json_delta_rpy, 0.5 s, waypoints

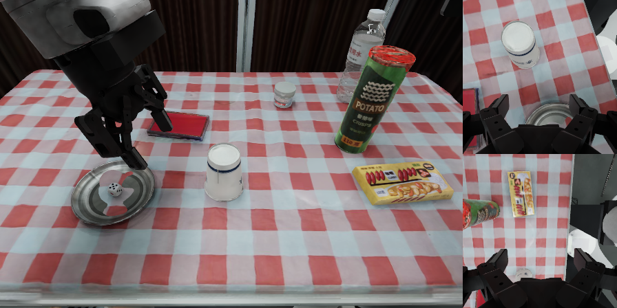R 321 -253 303, -5 -2 -100, -100 -2 5, 85. L 367 86 112, -10 -34 -94, -96 27 1, 78. Camera 90 -23 377, 69 -2 -72, -2 -100 2

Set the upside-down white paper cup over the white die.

{"left": {"position": {"x": 6.4, "y": -67.5, "z": 2.1}, "rotation": {"roll": -14.0, "pitch": 3.9, "yaw": -1.1}}}
